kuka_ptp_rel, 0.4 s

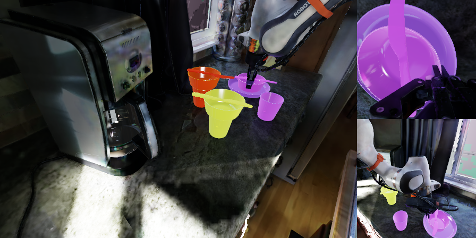R joints -12 9 -7 -132 -17 149 -26, 517 -204 52, 6 -21 -98, -34 91 -22, 4. Camera 258 540 422, 52 -60 -61, -75 -67 2

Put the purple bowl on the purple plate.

PTP_REL {A1 -0.09, A2 -0.01, A3 0.06, A4 0.06, A5 0.01, A6 -0.06, A7 -0.04}
GRIP(0.0)
